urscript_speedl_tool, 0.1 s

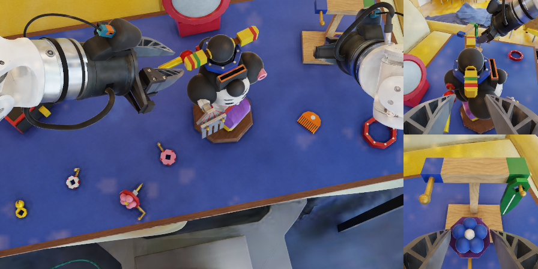R 270 724 444, 0 74 67, 100 2 -1, 40. L -47 577 324, 72 57 40, 48 0 -88, 32. Camera 1036, 0 94 34, 100 0 0

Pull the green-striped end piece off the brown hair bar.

speedl(in_tool([0.005, 0.014, 0.026, -0.07, -0.02, 0.01]), a=5) # right
rq_move(255) # right
speedl(in_tool([0.000, 0.000, 0.000, 0.00, 0.00, 0.00]), a=5) # left
rq_move(150) # left
